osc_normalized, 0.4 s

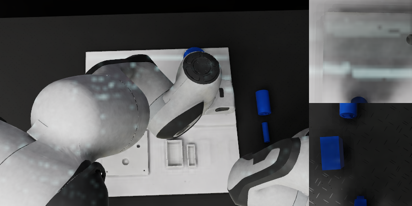R 291 -327 25, -1 0 -100, 1 -100 0, 27. L 445 -125 42, 0 0 -100, 0 -100 0, 15. Camera 147 -23 1006, 32 -2 -95, -6 -100 0

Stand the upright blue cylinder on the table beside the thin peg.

[0.000, 0.000, 0.000, 0.000, 0.000, 0.000, 0.32, 0.003, -0.004, -0.001, 0.000, 0.000, 0.000, 0.78]
